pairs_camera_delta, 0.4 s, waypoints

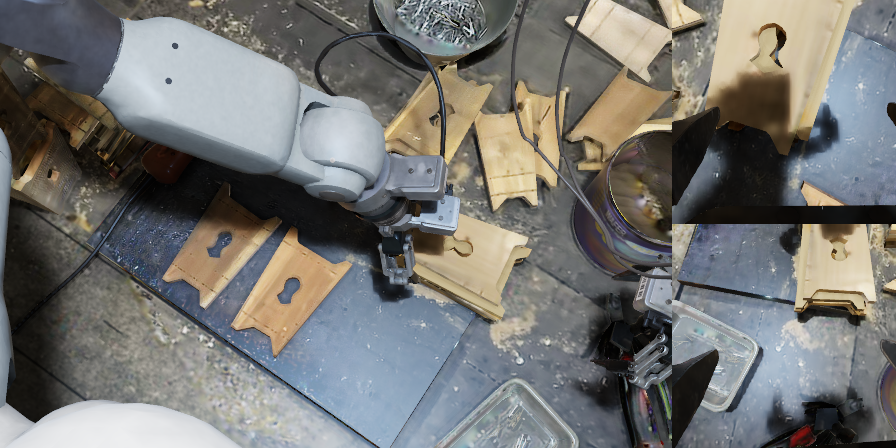R 305 109 956, -51 9 86, 33 -90 29, 100. L 113 27 1088, 37 34 86, -15 94 -31, 101. Camera 1186, 0 -30 -95

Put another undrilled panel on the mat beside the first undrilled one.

R: position x=+0 y=+0 z=+0 grip=+1 | L: position x=+50 y=-20 z=-3 rotation rx=+0.3 ry=+5.3 rz=+16.0 grip=+1
